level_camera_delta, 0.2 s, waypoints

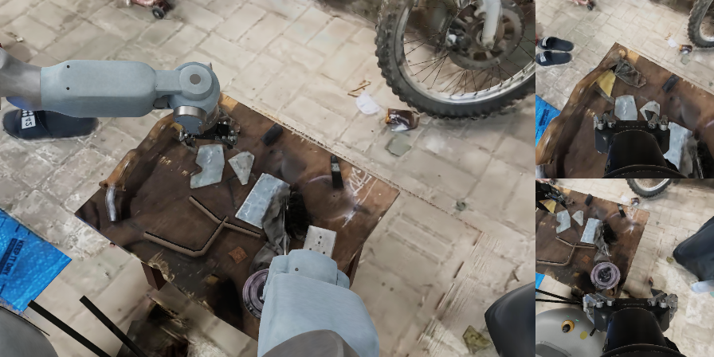R 80 935 403, 10 94 33, 96 0 -28, 102. L -117 1040 822, 3 95 32, 100 0 -8, 77. Camera 1094, 1 82 58, 100 -1 0

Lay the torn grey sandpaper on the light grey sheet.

R500500500500500500501 L492504496499497501501
